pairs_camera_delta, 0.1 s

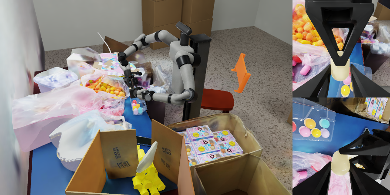R -114 -76 2011, 24 97 3, 35 -5 -94, 31. L -105 -52 2004, -40 -21 89, 91 -24 35, 35. Camera 1296, 0 -83 -56

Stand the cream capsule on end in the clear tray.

R: position x=+0 y=+0 z=+0 grip=-6 | L: position x=+8 y=+11 z=-24 rotation rx=-2.2 ry=+0.2 rz=-0.9 grip=+9
